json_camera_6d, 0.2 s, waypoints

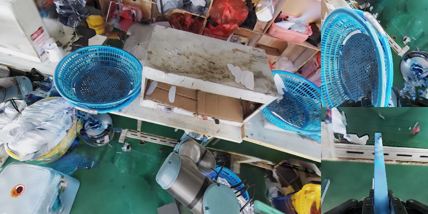R 193 329 1587, -12 -5 99, -98 -17 -12, 24. L -613 -123 880, 42 11 90, -68 70 23, 36. Camera 1703, 13 -54 -83
{"right": {"position": [0.193, 0.329, 1.587], "rotation": [-0.176, 0.984, 0.026, -0.977, -0.171, -0.125], "gripper": 0.024}, "left": {"position": [-0.613, -0.123, 0.880], "rotation": [0.603, 0.709, -0.365, -0.680, 0.697, 0.230], "gripper": 0.036}}

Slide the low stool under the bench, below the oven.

{"right": {"position": [0.195, 0.325, 1.590], "rotation": [-0.181, 0.983, 0.027, -0.977, -0.177, -0.119], "gripper": 0.000}, "left": {"position": [-0.613, -0.123, 0.880], "rotation": [0.604, 0.708, -0.366, -0.679, 0.697, 0.230], "gripper": 0.036}}
